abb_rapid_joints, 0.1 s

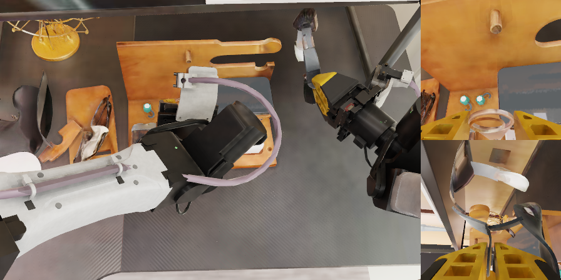R joints -15 91 26 56 -52 74, 377 -240 161, 79 61 -9, 1 -17 -99, 4. L joints -56 107 69 -15 -50 -36, 349 -16 131, 86 10 -51, 4 -99 -14, 33. Camera -2 -6 738, 43 -8 -90, -3 -100 7
T_ROB_R: MoveAbsJ [-15.1,91.3,25.8,55.6,-52.2,73.8], vmax, fine, tool0;
T_ROB_R: g_MoveTo 4.0;
T_ROB_L: MoveAbsJ [-56.2,106.6,69.0,-15.3,-49.7,-35.8], vmax, fine, tool0;
T_ROB_L: g_MoveTo 33.5;

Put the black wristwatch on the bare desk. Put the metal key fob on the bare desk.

T_ROB_R: MoveAbsJ [-19.1,74.9,19.5,37.6,-52.0,55.1], vmax, fine, tool0;
T_ROB_R: g_MoveTo 0.0;
T_ROB_L: MoveAbsJ [-58.4,104.6,74.8,-31.3,-41.9,-49.5], vmax, fine, tool0;
T_ROB_L: g_MoveTo 22.2;
